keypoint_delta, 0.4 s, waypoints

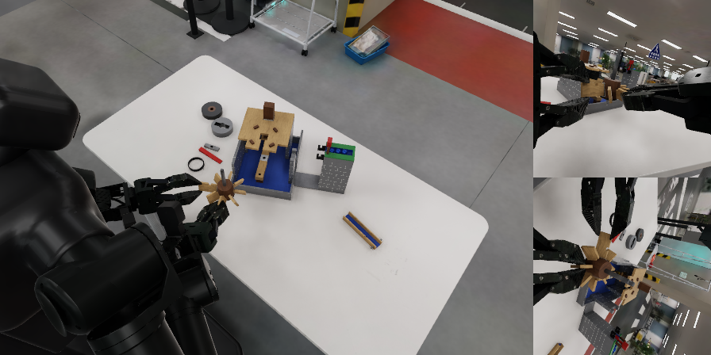R -128 865 502, 30 40 86, 92 -35 -16, 6. L -194 865 558, 93 19 32, -8 94 -33, 27. Camera 976, -1 83 56, 100 1 0

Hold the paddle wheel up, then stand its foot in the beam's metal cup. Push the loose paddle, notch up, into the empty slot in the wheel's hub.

R500500500506498499494502501 L503501499502474509498525491
